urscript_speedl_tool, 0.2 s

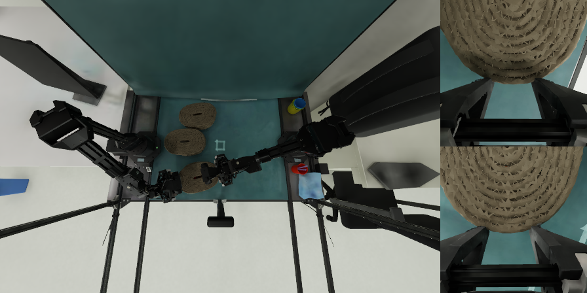R 1 691 9, -28 96 -8, -26 1 97, 46. L -228 698 -53, 30 95 8, 26 0 -97, 45. Camera 786, 1 98 21, 100 -1 0

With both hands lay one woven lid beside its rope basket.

speedl(in_tool([0.023, 0.002, -0.047, 0.00, 0.00, 0.00]), a=5) # right
rq_move(83) # right
speedl(in_tool([0.014, 0.000, -0.037, 0.00, 0.00, 0.00]), a=5) # left
rq_move(86) # left
